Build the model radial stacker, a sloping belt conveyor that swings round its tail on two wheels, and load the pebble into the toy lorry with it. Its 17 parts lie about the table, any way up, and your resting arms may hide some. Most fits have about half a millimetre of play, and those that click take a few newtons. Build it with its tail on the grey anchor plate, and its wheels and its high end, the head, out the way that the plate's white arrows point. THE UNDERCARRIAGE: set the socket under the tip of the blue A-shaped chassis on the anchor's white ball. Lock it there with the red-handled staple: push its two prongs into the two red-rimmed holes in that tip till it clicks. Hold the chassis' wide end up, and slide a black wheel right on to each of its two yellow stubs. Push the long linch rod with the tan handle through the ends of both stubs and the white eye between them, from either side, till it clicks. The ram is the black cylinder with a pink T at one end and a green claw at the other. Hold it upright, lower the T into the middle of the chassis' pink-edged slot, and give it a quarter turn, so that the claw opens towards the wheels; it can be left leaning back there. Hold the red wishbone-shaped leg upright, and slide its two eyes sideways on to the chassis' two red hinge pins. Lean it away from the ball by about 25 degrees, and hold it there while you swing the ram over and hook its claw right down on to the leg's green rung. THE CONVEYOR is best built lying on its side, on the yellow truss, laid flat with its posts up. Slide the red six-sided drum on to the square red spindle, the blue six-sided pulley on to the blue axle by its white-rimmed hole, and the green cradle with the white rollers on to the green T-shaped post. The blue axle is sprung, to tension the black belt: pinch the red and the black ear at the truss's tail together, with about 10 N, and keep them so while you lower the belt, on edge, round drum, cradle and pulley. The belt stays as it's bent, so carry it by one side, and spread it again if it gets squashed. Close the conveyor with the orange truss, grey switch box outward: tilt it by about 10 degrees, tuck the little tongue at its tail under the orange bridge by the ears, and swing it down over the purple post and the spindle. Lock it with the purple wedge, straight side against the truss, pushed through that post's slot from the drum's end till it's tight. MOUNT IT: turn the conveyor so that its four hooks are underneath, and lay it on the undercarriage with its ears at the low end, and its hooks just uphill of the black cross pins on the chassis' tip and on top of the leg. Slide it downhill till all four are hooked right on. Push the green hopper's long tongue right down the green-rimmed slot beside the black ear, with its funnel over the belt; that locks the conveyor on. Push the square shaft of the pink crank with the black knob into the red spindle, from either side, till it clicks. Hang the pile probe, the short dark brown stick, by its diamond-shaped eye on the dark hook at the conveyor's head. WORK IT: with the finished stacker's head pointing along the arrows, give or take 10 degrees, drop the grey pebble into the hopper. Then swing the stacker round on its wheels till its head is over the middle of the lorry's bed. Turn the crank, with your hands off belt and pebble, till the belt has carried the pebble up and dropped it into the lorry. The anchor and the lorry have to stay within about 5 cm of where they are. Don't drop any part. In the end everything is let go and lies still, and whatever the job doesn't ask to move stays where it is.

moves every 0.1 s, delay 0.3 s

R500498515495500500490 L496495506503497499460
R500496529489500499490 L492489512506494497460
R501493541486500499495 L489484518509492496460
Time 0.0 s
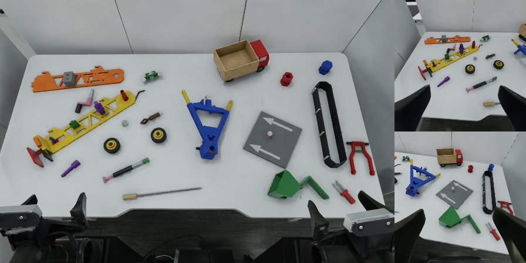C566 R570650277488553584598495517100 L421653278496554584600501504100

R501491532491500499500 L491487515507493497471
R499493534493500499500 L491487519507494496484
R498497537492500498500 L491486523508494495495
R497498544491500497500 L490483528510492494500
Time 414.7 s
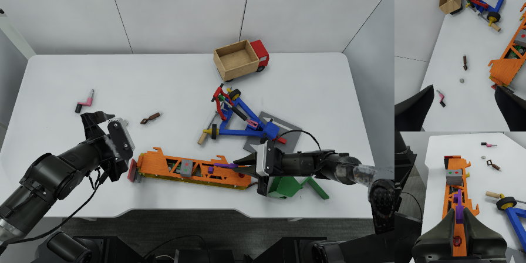C566 R523685305415552511513500599011 L448651315521575563537553424090

R501498495 L475500481498488494500
R500498495 L477501477499487493500
R500499497 L476500473500486491500
L477506480498492500464
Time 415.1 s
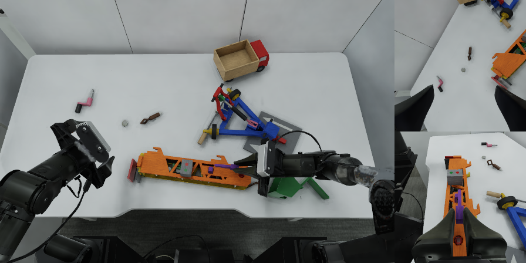C566 R523684304415551511514501599011 L437648309517573566554549432090

L483509490498501510464
L493514499496510517478
L497518503495513520500
L503520505493515520500
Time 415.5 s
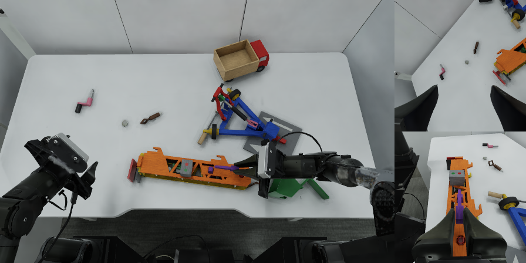C566 R523684303415551511513501599011 L430646303512570570565548441068

L506521506493516519500
L508520505494515517500
L509518504495514515500
L508516504495512513500
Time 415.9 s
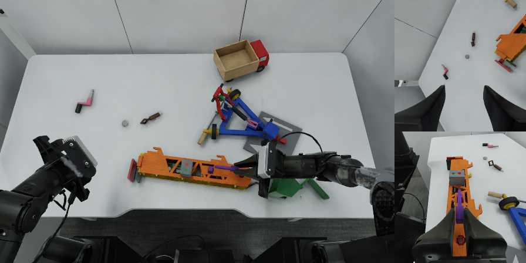C566 R523684303415551511513501599011 L430649304508574567546557432055

L507513503496510510500
L506512502497508509500
L506511502497508509500
L506511502497508508500
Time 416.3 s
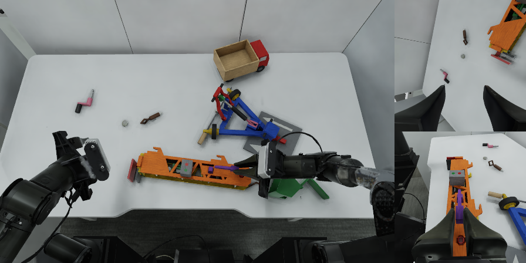C566 R523684303415551511513501599011 L433653306506578562527559424055

L505512502497508508500
L503510501497505506500
L501508500498504505500
L500506500498502503500
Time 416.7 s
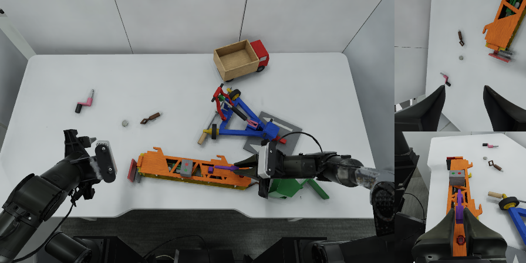C566 R523684303415551511513501599011 L435655307506579561516559421055

L499506499498501502500
L499506499498501502500
L499506499
L499505500
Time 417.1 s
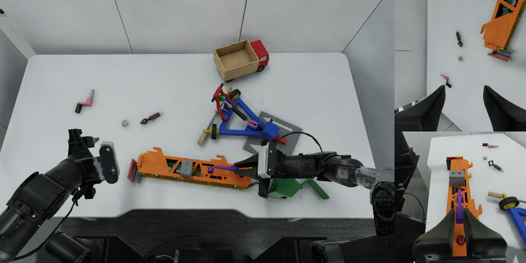C566 R523684303415551511513501599011 L436655307506580560512559420055

L499504500
L500502500
hold
hold
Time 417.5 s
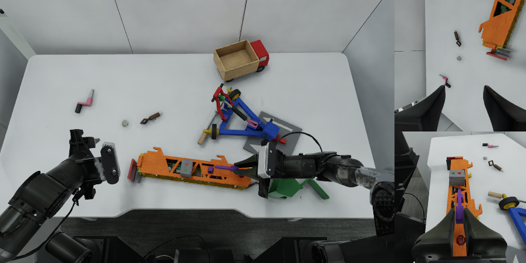C566 R523684303415551511513501599011 L436657307505581559510558419055

hold
L507504501500506505500
L513509502499512510500
L518512502499516513500
L519512502499518514500
L520511502499518514500
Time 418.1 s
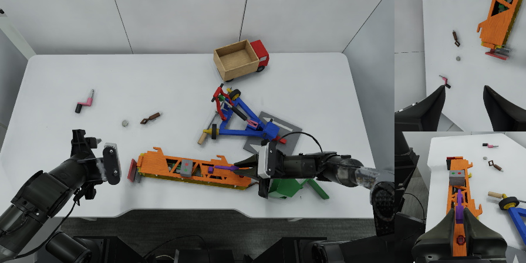C566 R523684303415551511513501599011 L437658307505581558505558419055

L520511501500519515500
L521511500501520515500
L522510500501520515500
L522511499501520515500
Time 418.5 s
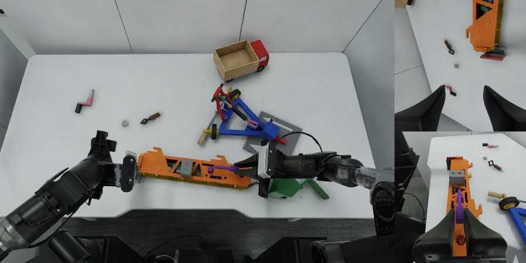C566 R523684303415551511513501599011 L444662308503583555480555419055

L522511498502520515500
L523510497502520514500
L523510497503520514500
L523509496503520514500
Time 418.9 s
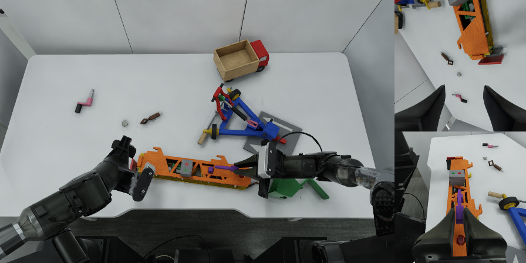C566 R523684303415551511513501599011 L452666308502584554454549426055

L523509495504521514500
L524510495504521514500
L524510494504521514500
L524510493505520514500
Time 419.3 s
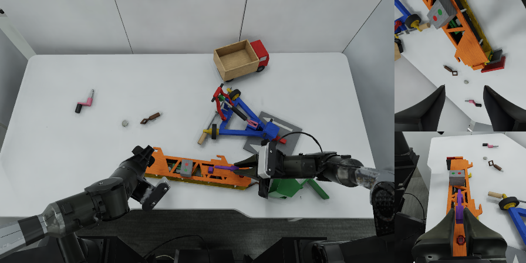C566 R523684303415551511513501599011 L461670306501583555432541439055

L524509493505521513500
L524508493506520513500
L524508493506521513500
L525508493507521513500
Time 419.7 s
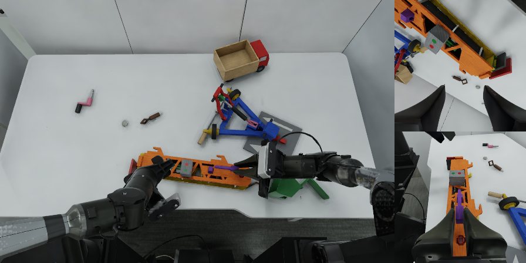C566 R523684303415551511513501599011 L469675304502582558415531458055

L526508494507521513500
L518503497506514508500
L518502498506513507500
L518501499506512507500
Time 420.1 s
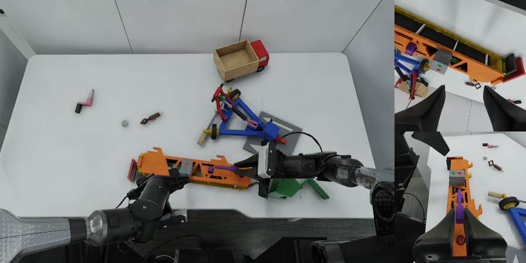C566 R523684303415551511513501599011 L477679300504579561404520480055

L518502499506512507500
L514499500504509505500
L512498503504507504500
L511498504505507504500
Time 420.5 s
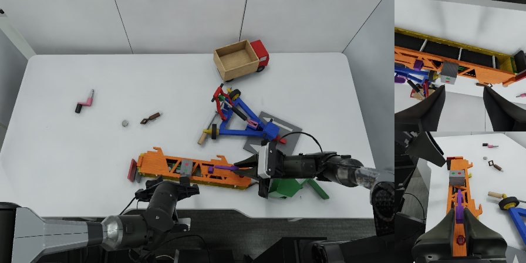C566 R523684303415551511513501599011 L482682298506577564401511495055

L512499504505507504500
L512499504505507504500
L512498504505507503500
L512498504505507504500
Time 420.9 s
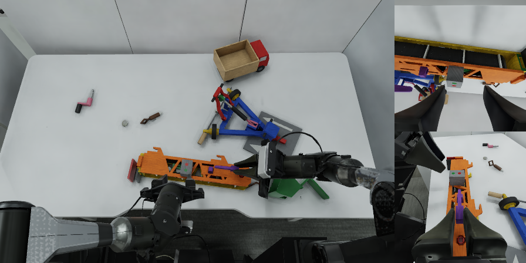C566 R523684303415551511513501599011 L485684298507575565400506503055

L510497503504505502500
L508496503503503501500
L505495502
L504494502
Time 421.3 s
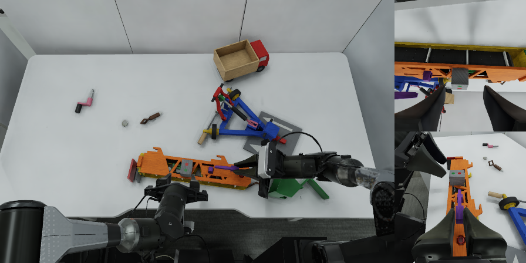C566 R523684303415551511513501599011 L488685299508574567400501510055

L504494502
L504494502
L503495502
L501496501
L500498501
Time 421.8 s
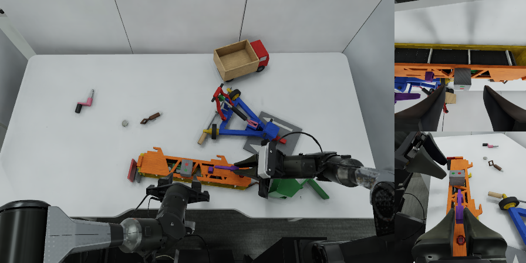C566 R523684303415551511513501599011 L489685299508573568401501511055

L499498501
L499499501
hold
hold
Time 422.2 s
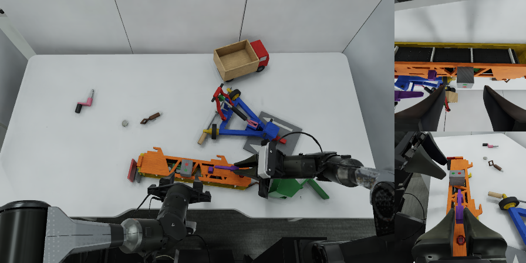C566 R523684303415551511513501599011 L489684299509572568401501513055

hold
L500506508
L501511514
L501512513500500501500
L502514511
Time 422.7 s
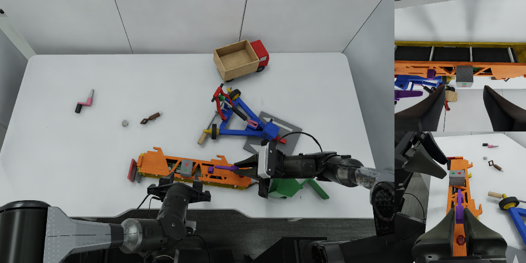C566 R523684303415551511513501599011 L489684299509572569401500513055

L503514510
L503513510
L503511508
L502510506
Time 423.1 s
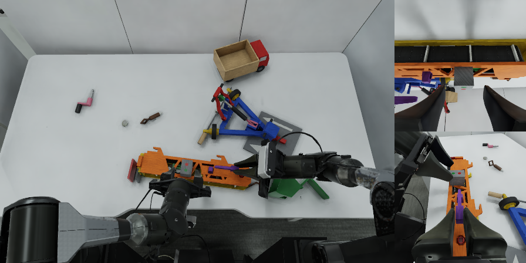C566 R523684303415551511513501599011 L490687303508571570401498513055

L502509506
L501509506
L501508505
L501508504
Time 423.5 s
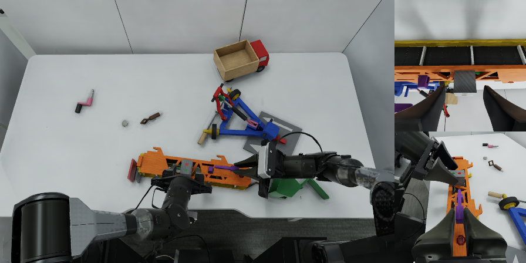C566 R523684303415551511513501599011 L490690306508571570401498513055

L501508503
L501506502499499498483
L501505501499499498483
L500504500498499499491
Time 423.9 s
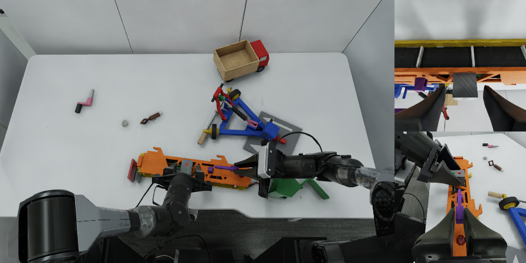C566 R523684303415551511513501599011 L490691308508571570401498513055

L499504500
L499504499
L499504499
L499504499498500500461
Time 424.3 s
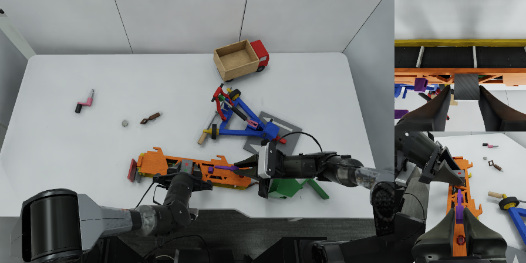C566 R523684303415551511513501599011 L491692308509570570401499513039

L499503499499500500461
L500502499499500500472
L500502499499500500471
L500502499500500500471
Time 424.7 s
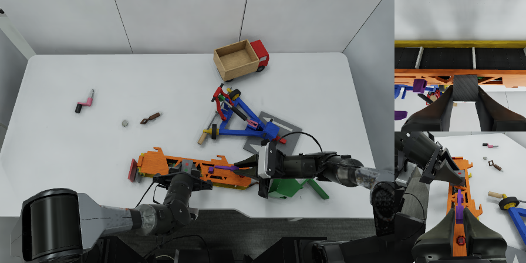C566 R523684303415551511513501599011 L491692308508571570401499513030

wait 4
R502507500
R505514501
R504513501
R504514501
R503514501
R503513501
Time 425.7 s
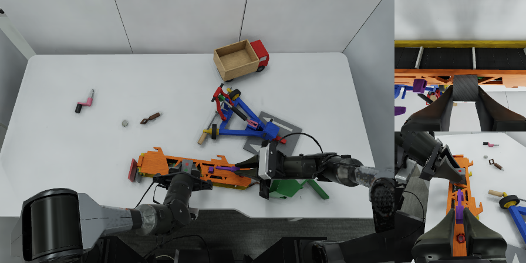C566 R524686303415551510512500599011 L491692308508571570401499513030

R501511501
R498509501
R496509502
R495509501
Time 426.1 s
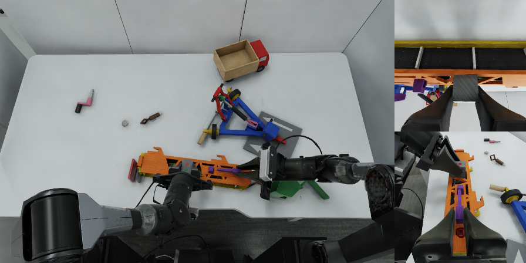C566 R525690303415551510512500599011 L491692308508571570401499513030

R495509501
R494509500
R496507500
R497505500
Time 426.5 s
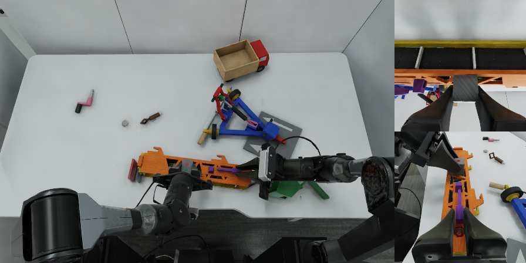C566 R525692304415551511513500599011 L491692308508571570401499513030

R498503500
R498503499
R498503499
R498503499
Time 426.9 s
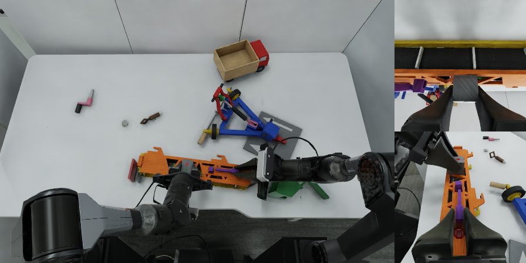C566 R524693304415551511513500599011 L491692308508571570401499513030

R498502499
hold
hold
hold
hold
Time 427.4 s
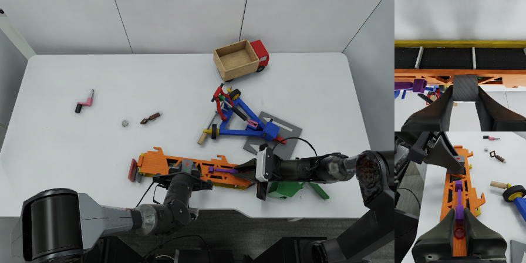C566 R524694304415551511513501599011 L491692308508571570401499513030

hold
R500500500499499500490
R499500500
R497500501
R495499502
R493499503
R492499504
R491500505
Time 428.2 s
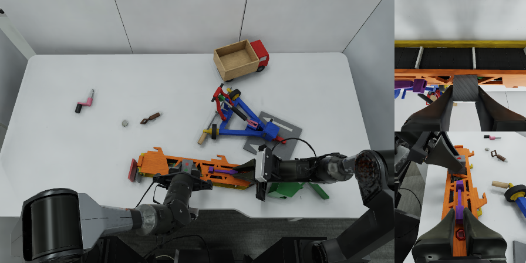C566 R523694303415551510513502599011 L491692308508571570401499513030

R492499504
R494499503
R495499502 L502500499
R496499501 L502500499
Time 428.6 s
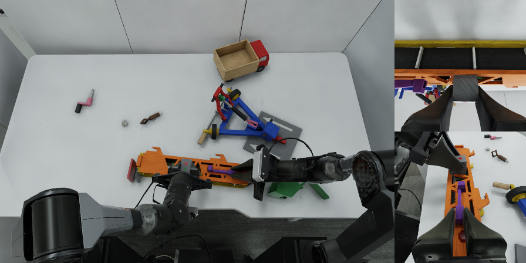C566 R522695304415551510513502599011 L490692309507570571401499511030

R496499502 L502500498
R496499501 L502500498
R496499501 L502501498
R496499501 L503501498
R497499500 L503500498
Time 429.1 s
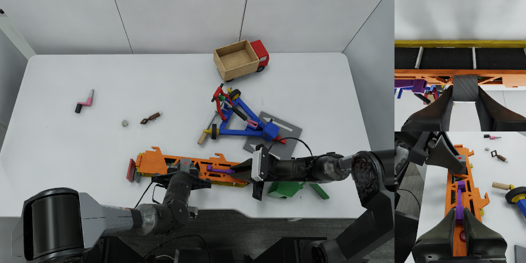C566 R521695304415551511514502599011 L489692309507570571401499510030

R497499500 L503500498
R497499500 L503500498
R498499500 L503500498
R498499500 L503501498
R498499500 L503501498
R497499500 L503500498
R497499500 L503500498
R498499500 L503501498
R498499500 L503501498
R501499500 L503500498
R503499499 L503500498
R504499499 L504500498
R507499500 L503501498
R510498500 L503501498
R510499499 L503500498
R508500500 L503500498
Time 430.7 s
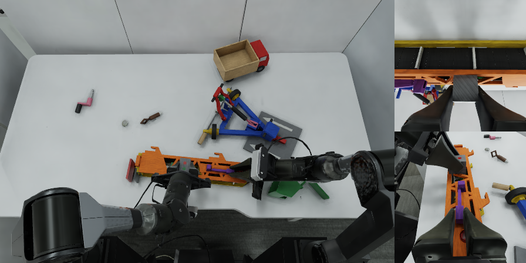C566 R521695304415551510513502599011 L489692309506570571400499510030

R506500500 L503500498
R505500500 L503501498
R505500500 L503501498
R505500500 L503500498
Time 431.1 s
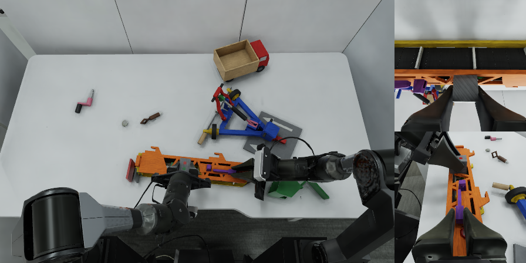C566 R522694304414551510512502599011 L489692309506570571400499510030

R503500500 L503500498
L503500498
L502501498
L502500499
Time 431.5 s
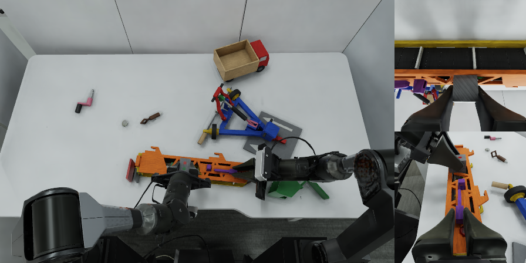C566 R523694304414551510512502599011 L489692309506570571400499510030

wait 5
R499499503
R497499505501498500490
R498499505
R498499505
R499500504
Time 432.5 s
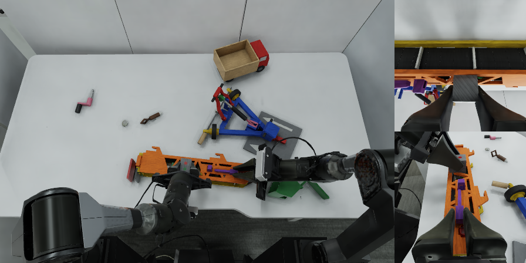C566 R523694304414551510513502599011 L490692309507571571401499511030

R499500503
R499500504
R499500503
R499500503
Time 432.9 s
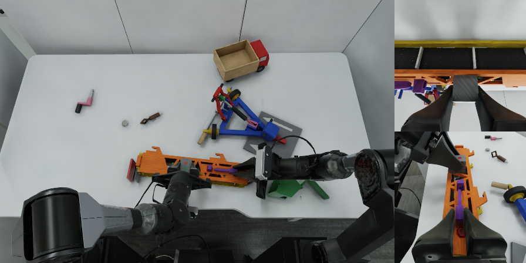C566 R523694304414551509511502599011 L490692309507571571401499511030

hold
hold
hold
hold
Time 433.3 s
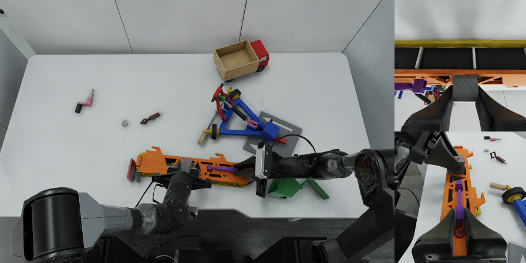C566 R523694305414551509511501599011 L490692309507571571401499511030

hold
hold
hold
R500500499
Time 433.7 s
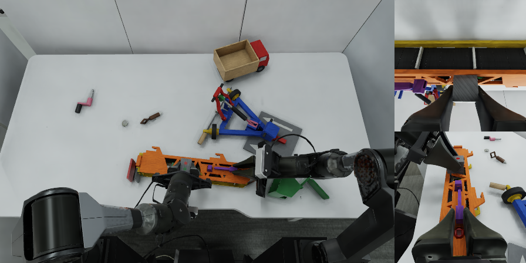C566 R523694305414551509511501599011 L490692309507571571401499511030

R500500498
R498500499
R496500499
R494500500
R493501501
R493501503
R491501503
R492500503
R493500503
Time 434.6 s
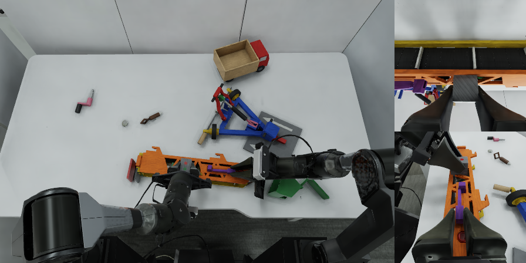C566 R522694304414551507509501600011 L490692309507571571401499511030

R494500502 L502500498
R494499502 L502500498
R494499502 L502500498
R494500502 L503500498
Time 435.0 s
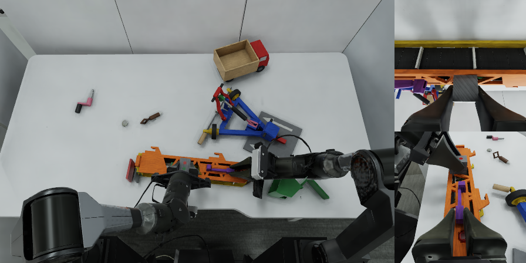C566 R521694305415551508510501599011 L489692309506571571400499510030

R494500502 L503500498
R495499502 L503500498
R495499502 L503500498
R495499502 L503500498
R495499502 L503500498
R495499502 L503500498
R495499502 L503500498
R498499501 L503500498
R501499501 L503500498
L503500498
R504499501 L503500498
R507499501 L503500498
R507499501 L503500498
R505500500 L502500498
R503500500 L502500499
R502500500
R502500500
R502500500
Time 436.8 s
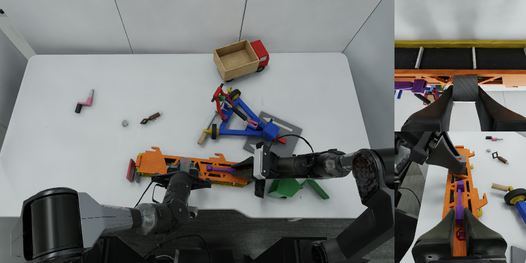C566 R522694305414551508510501599011 L490692309507571570401499511030

hold
hold
hold
hold
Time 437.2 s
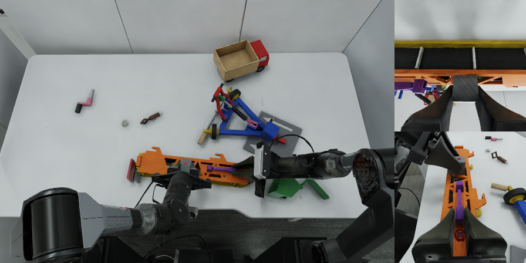C566 R523694305414551509511501599011 L490692309507571570401499511030

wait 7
R499500501
R498500501
R497500501
R497500502
R496500502
R496500503
R497499503
R498499503
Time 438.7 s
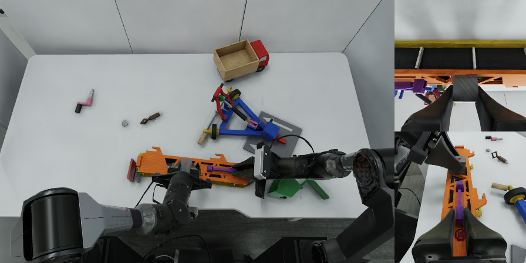C566 R523694305414551508511501599011 L490692309507571570401499511030

R498500503
R498500502
R498501503
R498502503
R498502504
R498502505
R498501505
